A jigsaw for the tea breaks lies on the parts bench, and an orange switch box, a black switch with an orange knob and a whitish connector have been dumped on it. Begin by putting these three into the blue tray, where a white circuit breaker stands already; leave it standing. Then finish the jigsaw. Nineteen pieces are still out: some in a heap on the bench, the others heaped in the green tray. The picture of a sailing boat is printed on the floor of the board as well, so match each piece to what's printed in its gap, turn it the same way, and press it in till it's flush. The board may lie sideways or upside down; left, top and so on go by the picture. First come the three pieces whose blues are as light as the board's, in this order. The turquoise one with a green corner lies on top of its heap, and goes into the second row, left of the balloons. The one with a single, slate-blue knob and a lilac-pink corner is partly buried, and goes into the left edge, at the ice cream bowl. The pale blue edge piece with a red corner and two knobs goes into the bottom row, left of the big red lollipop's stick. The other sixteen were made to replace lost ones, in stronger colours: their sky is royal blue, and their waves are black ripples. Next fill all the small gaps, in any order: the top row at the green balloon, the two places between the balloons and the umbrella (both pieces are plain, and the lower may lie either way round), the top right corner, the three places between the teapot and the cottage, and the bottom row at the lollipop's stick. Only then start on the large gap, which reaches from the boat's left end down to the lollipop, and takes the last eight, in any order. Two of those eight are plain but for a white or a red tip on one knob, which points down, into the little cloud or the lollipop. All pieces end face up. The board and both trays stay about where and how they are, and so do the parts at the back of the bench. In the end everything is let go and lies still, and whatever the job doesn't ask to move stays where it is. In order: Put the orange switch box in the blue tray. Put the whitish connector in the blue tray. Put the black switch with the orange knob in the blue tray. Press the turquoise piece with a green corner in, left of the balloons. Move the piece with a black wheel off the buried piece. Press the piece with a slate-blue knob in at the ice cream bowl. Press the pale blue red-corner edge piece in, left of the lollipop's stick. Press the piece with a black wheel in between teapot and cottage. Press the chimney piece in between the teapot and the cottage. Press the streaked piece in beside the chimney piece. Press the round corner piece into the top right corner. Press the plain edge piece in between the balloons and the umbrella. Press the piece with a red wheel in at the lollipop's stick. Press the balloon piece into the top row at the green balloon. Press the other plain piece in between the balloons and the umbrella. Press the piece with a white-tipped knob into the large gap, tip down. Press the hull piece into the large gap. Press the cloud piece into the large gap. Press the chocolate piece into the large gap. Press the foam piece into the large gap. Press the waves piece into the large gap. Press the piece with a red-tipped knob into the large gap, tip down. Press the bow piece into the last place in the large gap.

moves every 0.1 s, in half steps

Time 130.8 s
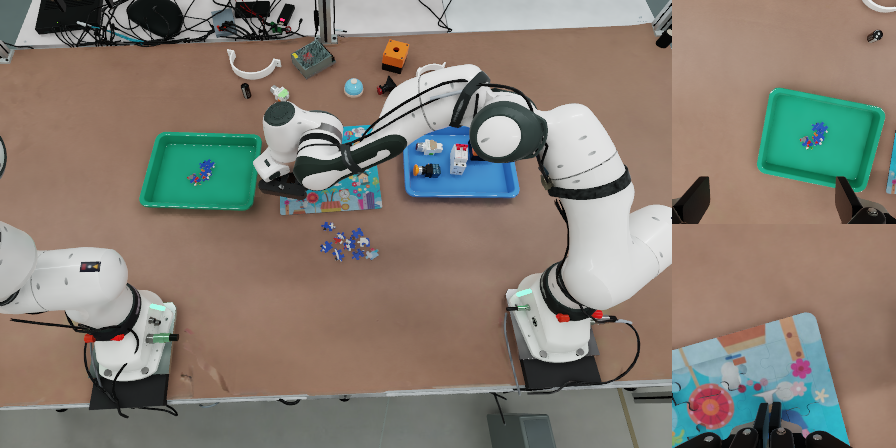C565 R461766396500600501403499525013e570653371 L364646437496600500599504515090e362599320

R587444424498594498528
R598442420498602498515
R606438417498612498500
R612436415500620498500
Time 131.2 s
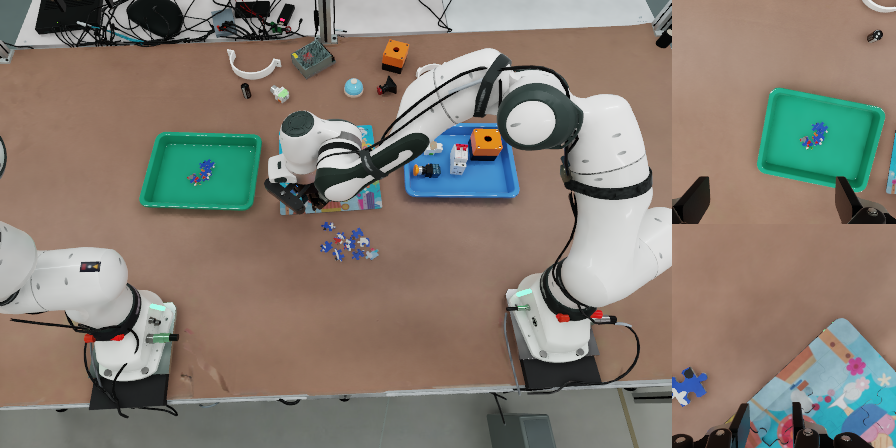C565 R473762384500600499428501569034e577639368 L364646437496600500599504515090e362599320

R616432415502626498500
R618428413502628498500
R614424415504628498500
R612422419504628498500
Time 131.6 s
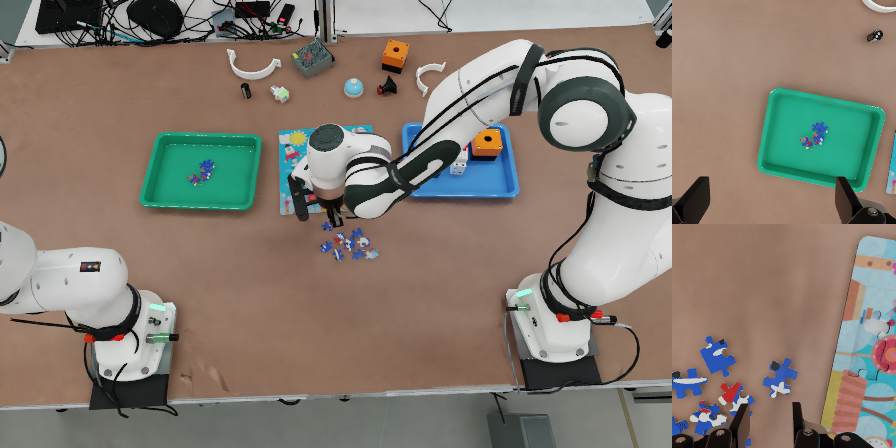C565 R489756369501600497483503598034e585622359 L364646437496600500599504515090e362599320

R603424424506624500500
R597428428506620500500
R587436436506610502500
R577444437506602502500
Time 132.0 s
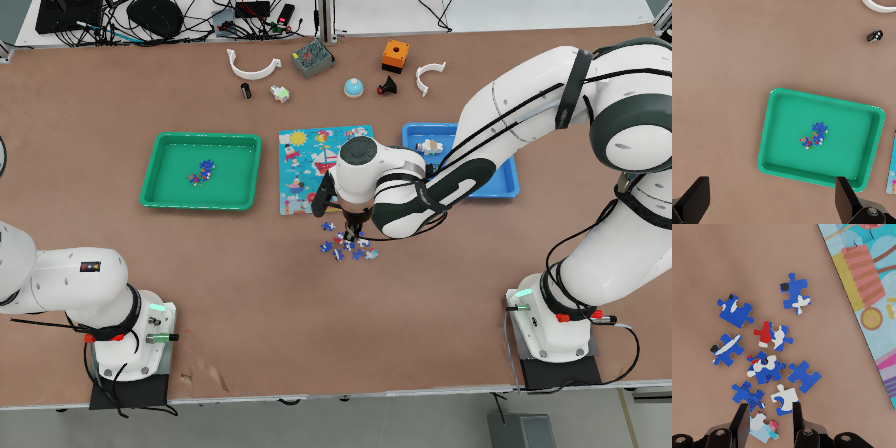C565 R505751358502600497540502592034e593609344 L364646437496600500599504515090e362599320

R561454443506590502500
R546464448506580504500
R530478455506566504500
R518488463504556506500
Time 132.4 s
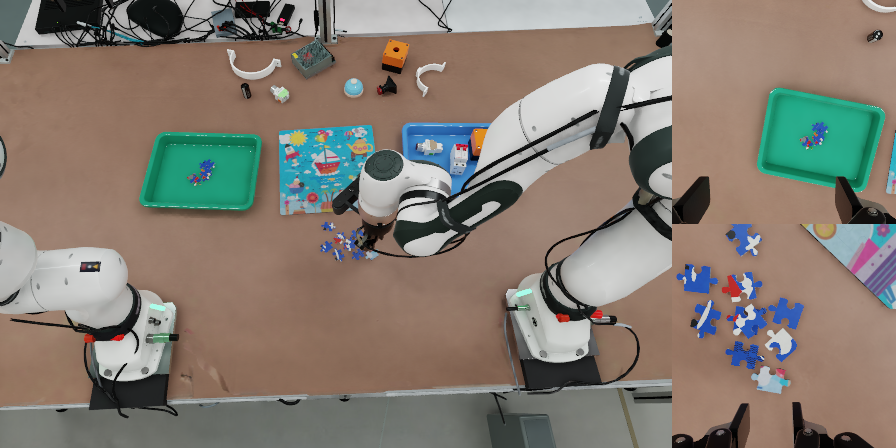C565 R516750350503600499571499570034e598604333 L364646437496600500599504515090e362599320

R503500470504544506500
R493510476502534506500
R483518485502524506500
R476526493502514506500
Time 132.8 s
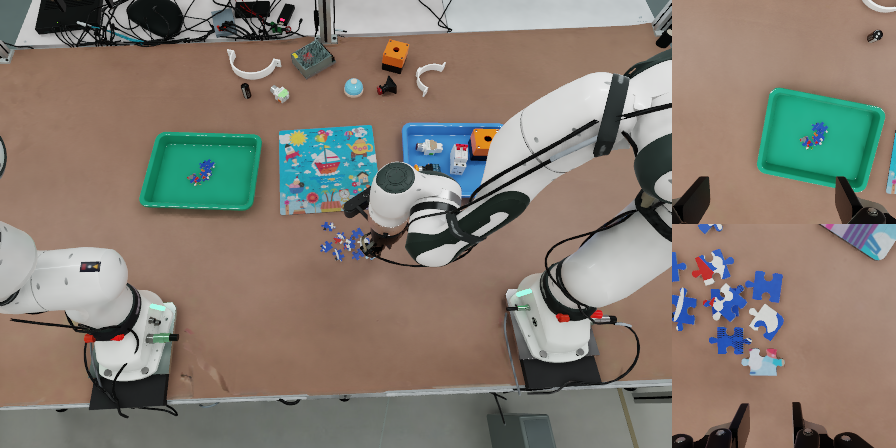C565 R520754347502600499581499558034e598604332 L364646437496600500599504515090e362599320

R470536499502508506500
R466542499500506506500
R462544498500504504500
R460542498
